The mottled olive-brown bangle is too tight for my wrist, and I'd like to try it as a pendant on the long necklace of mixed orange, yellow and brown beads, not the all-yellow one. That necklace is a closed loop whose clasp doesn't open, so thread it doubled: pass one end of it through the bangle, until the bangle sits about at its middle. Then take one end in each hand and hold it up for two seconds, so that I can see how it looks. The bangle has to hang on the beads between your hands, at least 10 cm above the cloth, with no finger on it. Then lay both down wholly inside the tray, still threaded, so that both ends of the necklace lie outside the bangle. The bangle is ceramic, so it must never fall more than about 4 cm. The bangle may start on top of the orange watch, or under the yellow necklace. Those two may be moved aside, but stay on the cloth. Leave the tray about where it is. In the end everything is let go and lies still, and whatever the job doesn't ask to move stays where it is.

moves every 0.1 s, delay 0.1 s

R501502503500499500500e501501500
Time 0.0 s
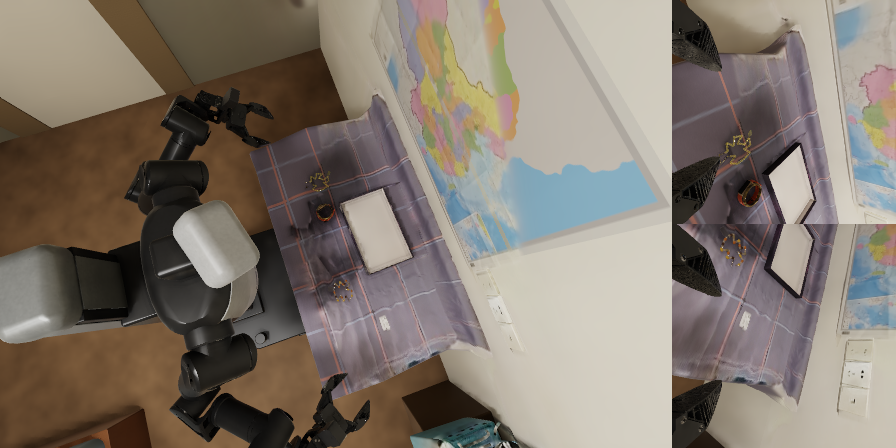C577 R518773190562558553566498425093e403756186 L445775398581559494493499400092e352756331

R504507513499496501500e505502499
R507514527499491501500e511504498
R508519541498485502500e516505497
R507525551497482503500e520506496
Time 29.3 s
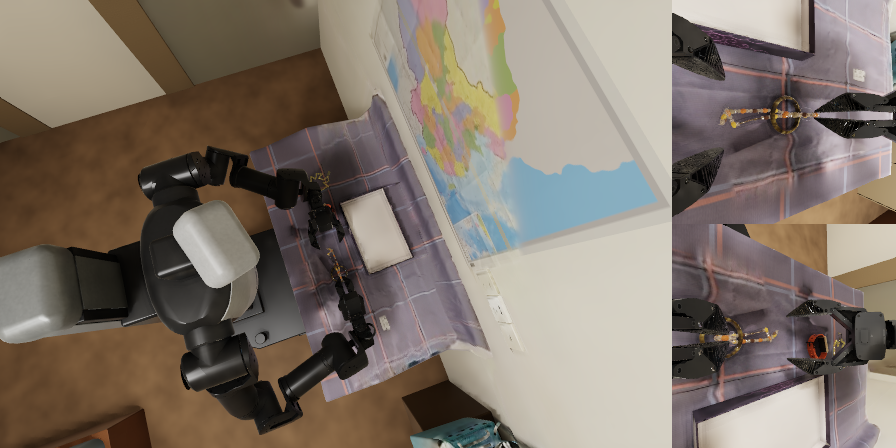C577 R503813272475564572594500533006e447759181 L493820301521576439405500468076e396763358

hold
L499501500501493501491
L499501500502486502491
L498500496502483502483
L499499495502482502487
L498499494502481502480
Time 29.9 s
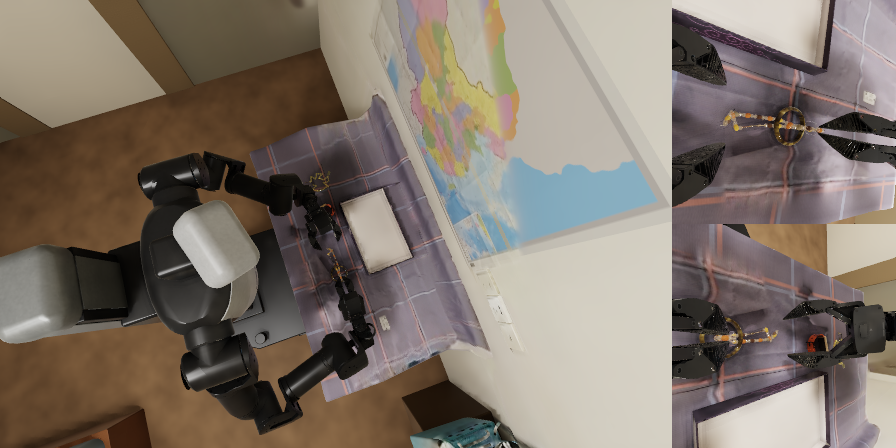C577 R503813272475564572594500533006e447759181 L493821302530579447414499449063e392765352

L497500494502481502486
L497500494501482502480
L498500494501482502486
L499500495502481502480
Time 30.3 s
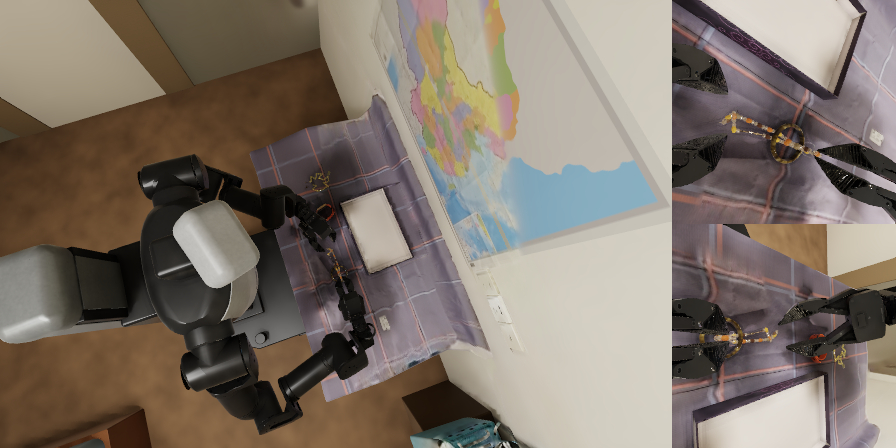C577 R503813272475564572594500533006e447759181 L492822302541582460431499427041e389768341

L498500494502481502486
L498501493501487502484
L499502493500492501490
L500503498501493500494
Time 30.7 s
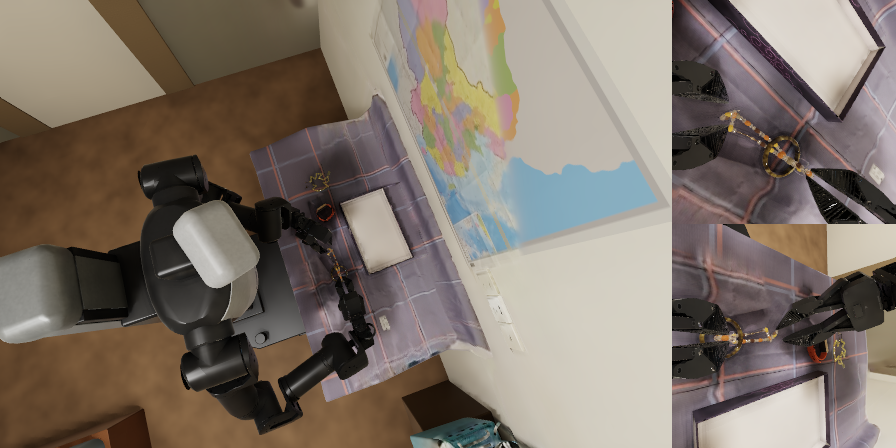C577 R503813272475564572594500533006e447759181 L491822300546584472448499415024e388770330

L498505498500494501500
L499505499500497501500
L501505500
L501505500
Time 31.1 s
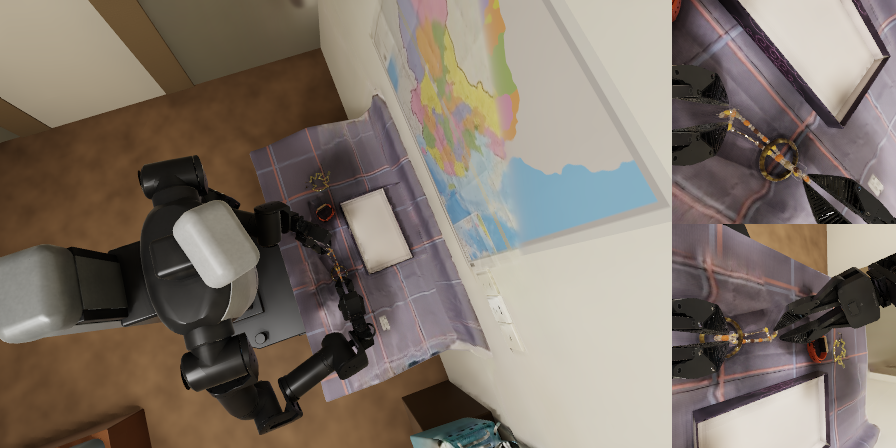C577 R503813272475564572594500533006e447759181 L491823300547585475454500411018e387770325

L501504500
L500504500
L501505500
L500504499e502500505
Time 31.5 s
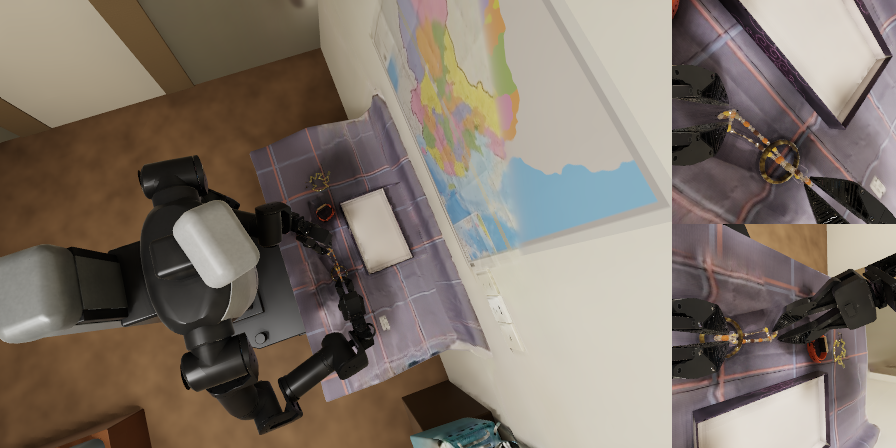C577 R503813272475564572594500533006e447759181 L492825300547585476454500411018e387770325

L500503500e502500505
L502499502
L502499501
L502499500
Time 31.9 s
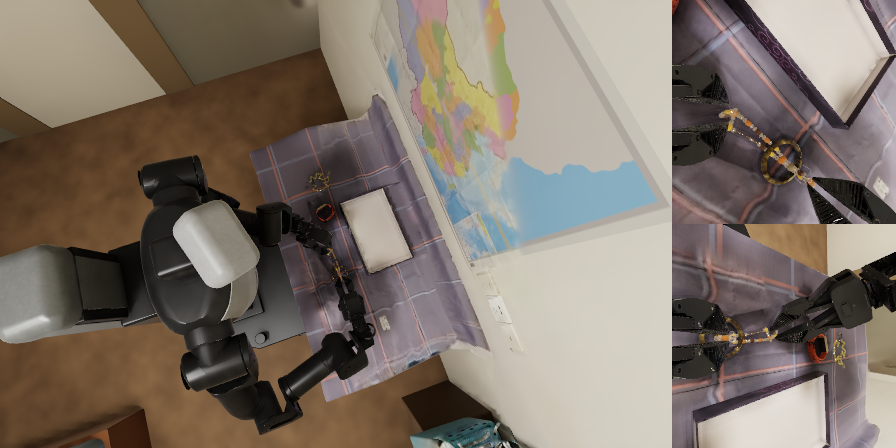C577 R503813272475564572594500533006e447759181 L491826299547585476455499411018e387770325

hold
L502500500
L502502500
L501502500500500500482
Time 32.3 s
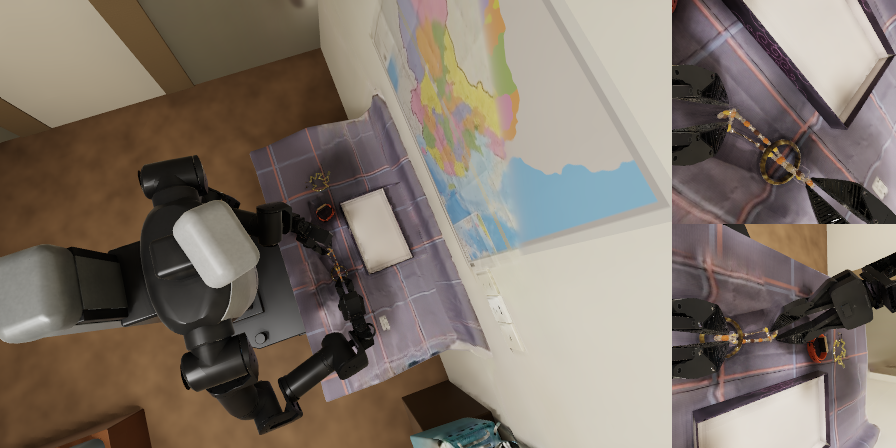C577 R503813272475564572594500533006e447759181 L492826299547585476455500411018e387770325

L501501500500500500482
L500500500500500500488
L500500500500500500495
L500500500500500500495
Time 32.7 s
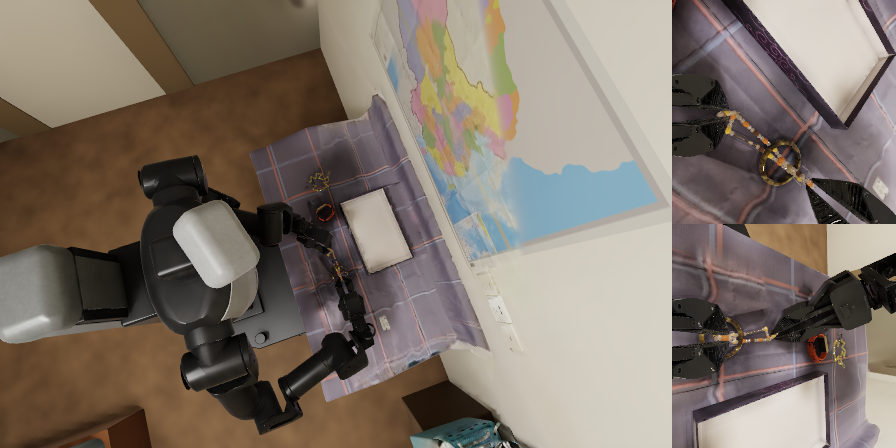C577 R503813272475564572595500533006e447759181 L492826299547585476454500411006e387770325

L500500500500500500495
L501497501
L501494501
L502491500
